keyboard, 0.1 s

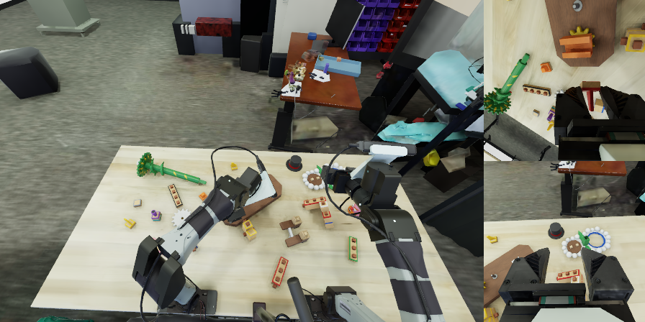R 337 539 412, 5 43 90, 100 0 -6, 57. L -37 715 348, -16 93 32, 38 36 -86, 31. Camera 865, 2 78 63, 100 -2 0

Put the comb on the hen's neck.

R> f1 L> d7 f1 s2 e6 j4 x31
